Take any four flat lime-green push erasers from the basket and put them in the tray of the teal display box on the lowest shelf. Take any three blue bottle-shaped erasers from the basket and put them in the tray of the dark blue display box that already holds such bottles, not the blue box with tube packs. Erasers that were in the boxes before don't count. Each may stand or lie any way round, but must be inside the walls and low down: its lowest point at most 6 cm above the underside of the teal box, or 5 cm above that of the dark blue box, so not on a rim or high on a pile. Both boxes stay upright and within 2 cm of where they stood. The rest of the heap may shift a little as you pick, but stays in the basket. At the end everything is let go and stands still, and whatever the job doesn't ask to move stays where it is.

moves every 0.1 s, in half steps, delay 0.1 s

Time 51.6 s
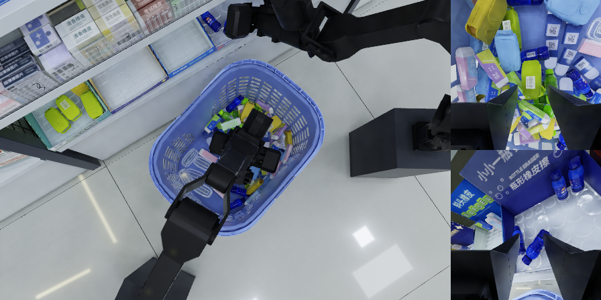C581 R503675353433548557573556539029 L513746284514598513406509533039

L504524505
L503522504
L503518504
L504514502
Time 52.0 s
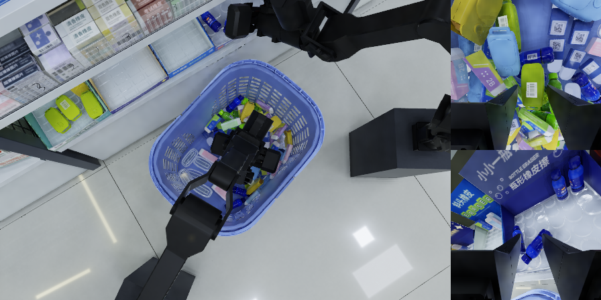C581 R503676353433549556573556539028 L514751285514598513406509533039

L502512501
L502510501
L502506501
L500506500
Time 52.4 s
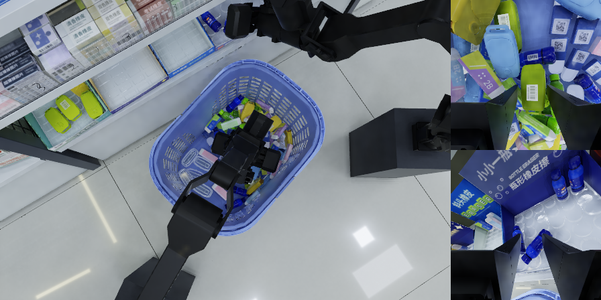C581 R503676353433549556573556539028 L514752285514598513406509533039

L500500500500500500500
L500500500
L497504496
L497504496
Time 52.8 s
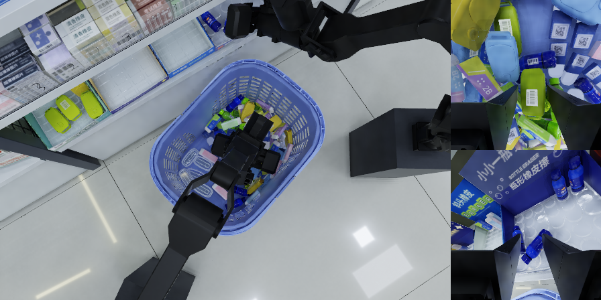C581 R503676353433549556573556539028 L514753284513598512406508533039

hold
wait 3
R508506493502496496500 L500500500500500500495
R519510485505494491500 L502498501500500500495
R537510472513484480500 L500500500500500500492
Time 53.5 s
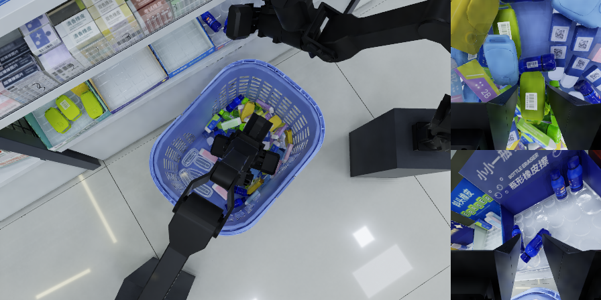C581 R504676352434549556574554540028 L514754284513599511406508533036

R549506462517478471500 L502500501500500500492
R568494452524468458500 L499500502500500500495
R578478445528462449500 L500500500500500500492
R573472450527464451500 L499494497500500500495
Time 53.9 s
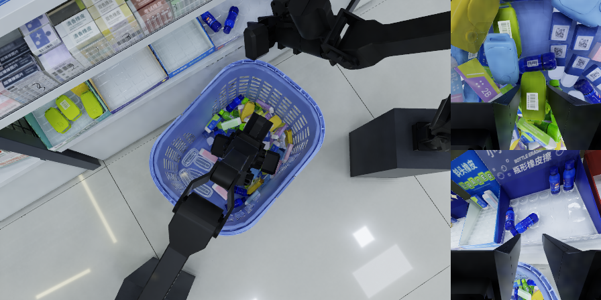C581 R515675344436557551575531559028 L514753284513598512406508533033

R563478456522468457500 L498486499500500500495
R547484470515478472500 L498472499500500500506
R533488479512484481500 L496464498
R516494490507492490500 L497452496
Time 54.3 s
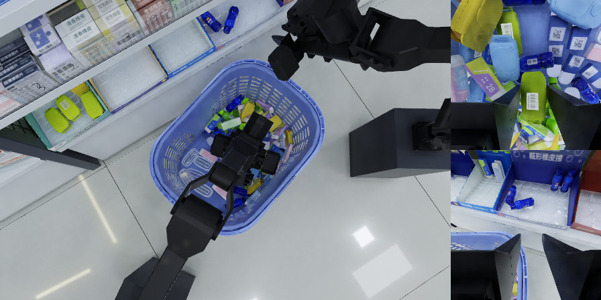C581 R526671336442566547565503576028 L514750283513599511406508533032

R505498496502496496500 L497444496
L496446495
L496450495
L497464496
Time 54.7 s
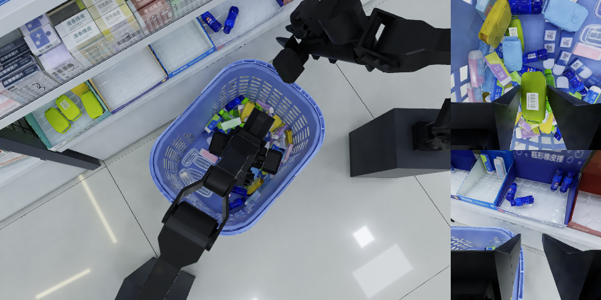C581 R528670335443567547563500577028 L513739283513599511406508533032

L498472499
L498488499
L498496499
hold
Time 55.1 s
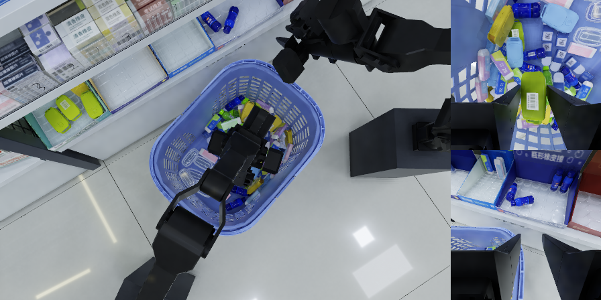C581 R528670335443567547563500577028 L513735283513599511406508533032

hold
hold
hold
R498502499500500500514 L494490504500492496500
R498502499500500500514 L487482507502482492500
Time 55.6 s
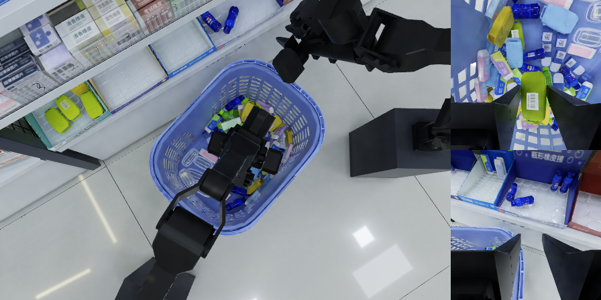C581 R528670335443567547563500577033 L512735282513599511406509532032

R498508495497498496505 L476464512505466482500
R497512492497498496500 L470456514506456476500
R495516488498496495500 L459442519507444470500
R494520486497496492500 L452434523508436466500
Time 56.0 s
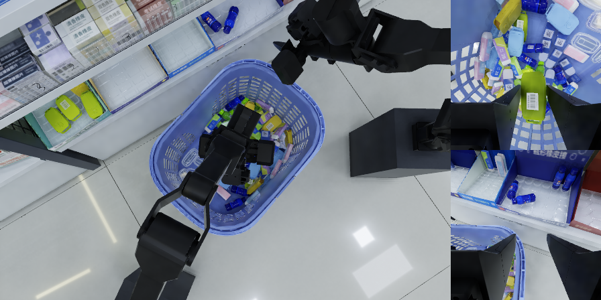C581 R527671334443568546562500578042 L507727285521596519402520508032

R492528480496494491500 L448430523509434462500
R491532478494494490500 L446430522509436460500
R488538471496492487500 L444432521509436460500
R485542468494490486500 L442432522511438461500
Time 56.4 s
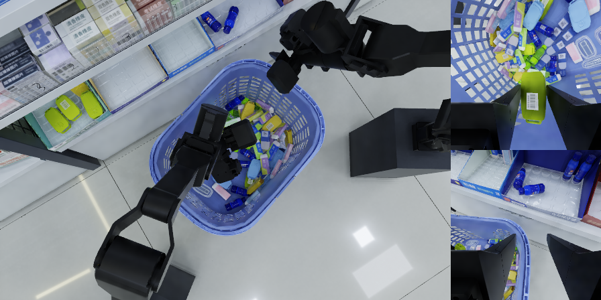C581 R525677330446573541559498581042 L497714290531587538416544468032

R484552460493488483500 L440432521512438459500
R484558456492488480500 L439434518510440458500
R482566448491484478500 L439438518511442456500
R479570444490484477500 L437438517513442457500
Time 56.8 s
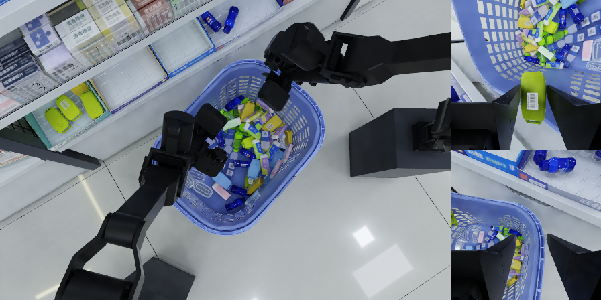C581 R522687322452581533552496586042 L486701294533574559452566443032

R479580435489482474500 L435440514514444455500
R476586429489480474500 L432440514514444455500
R477598423488478471500 L428444513517444455500
R475602417488476471500 L426444513518444453500
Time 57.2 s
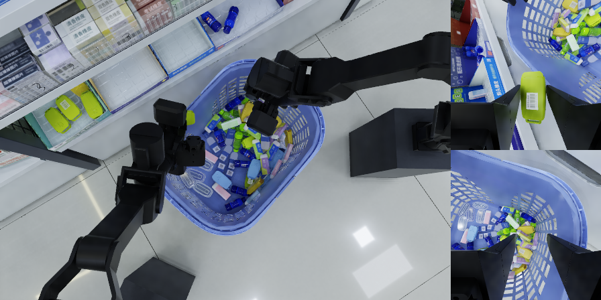C581 R518703309464591521539494592042 L473689297525558577499580440032

R479604415488476471500 L423446510518444451500
R481604414488476471500 L421446509520444452500
R481606414490478472500 L420450506523446451500
R481606414489476474500 L419454505523448451500
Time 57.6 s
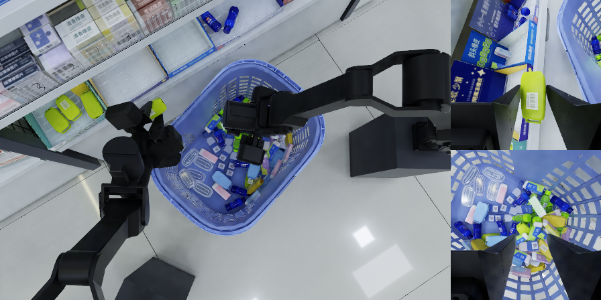C581 R514724293481598508523496597042 L457678300507541591546579460032

R489596425490478477500 L418458503523448451500
R492584437491482482500 L416460502524448449500
R496560455495488488500 L417466500526448450500
R496538469497492492500 L415470499527448451500
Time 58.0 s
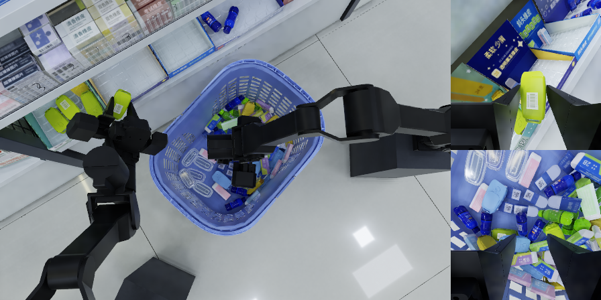C581 R511742279495600500509501600042 L441670301484527595579561496032

R500518487498496495500 L413480498527448451500
R500506496 L413490498526450450500
L414510501520450447500
L418524503516452447500
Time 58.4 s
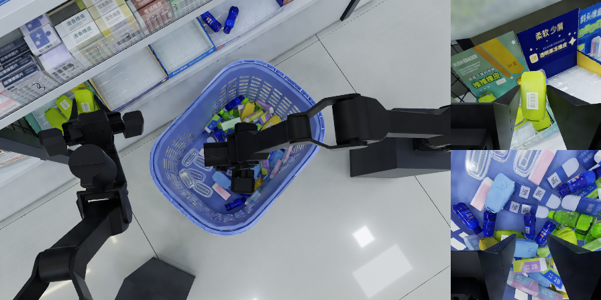C581 R511745276498600499507501600042 L424667300457521588589529536032

L436534501507464456500
L457536500500476466500
L477528502498488479500
L486520502498494486500
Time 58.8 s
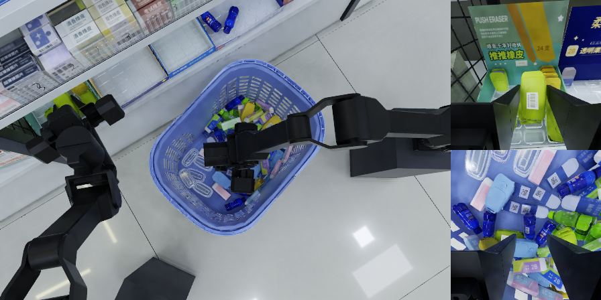C581 R511745276498600499507501600042 L413673300445531577582504557032

L495508502499498493500
hold
hold
hold
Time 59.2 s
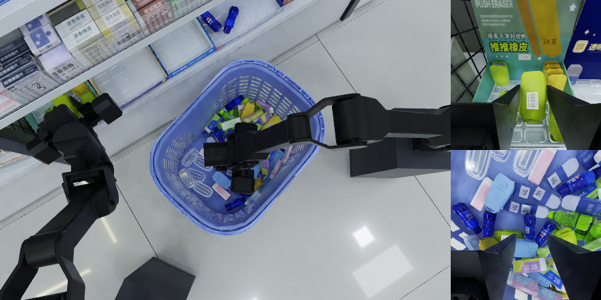C581 R511745276498600499507501600042 L411675300445535576581501559032

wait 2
R502512501500498500495 L500498500500500500514
R499522497500496500495 L500500500500500500509
R499534497500496500493
R496536498 L500500500500500500495
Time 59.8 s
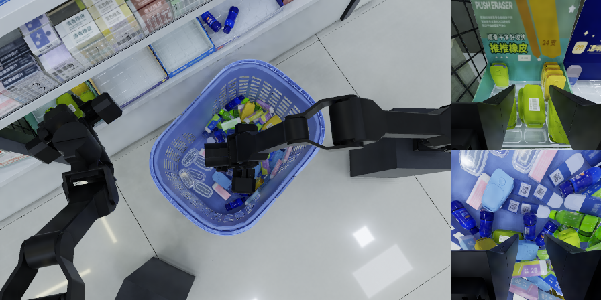C581 R512749276498600499505501600034 L411675300445535576581501559041

R496534500
R496528500
R496524500
R497522501
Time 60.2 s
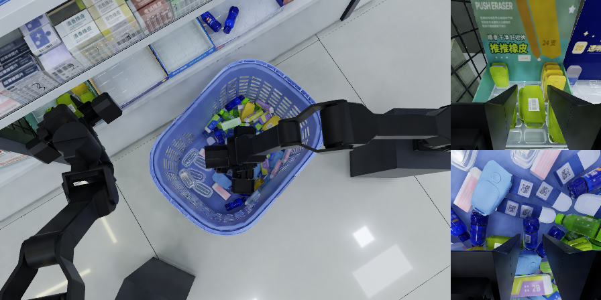C581 R512755276498600499505501600030 L411675301445535576581501559040

R496516500
R496514500
R496510498
R498510499
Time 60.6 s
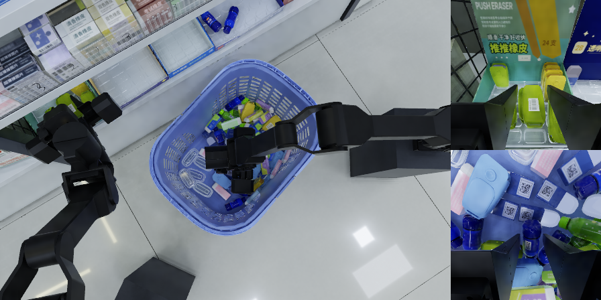C581 R511758276498600499505501600031 L411675301445535576581501559040

R498506499
hold
hold
hold
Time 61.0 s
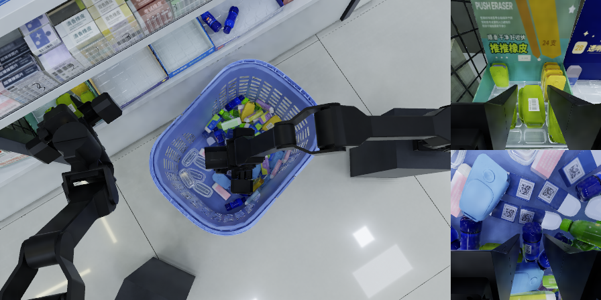C581 R511759276498600499505501600031 L411675301445535576581501559040

hold
R501500498500500500495 L507500495496502500500
R500500500500500500495 L514498489494504499500
R500500500500500500492 L535494471488512494500
R500500500500500500492 L550494456480518490500
R499498502499500502492 L566492437472524485500
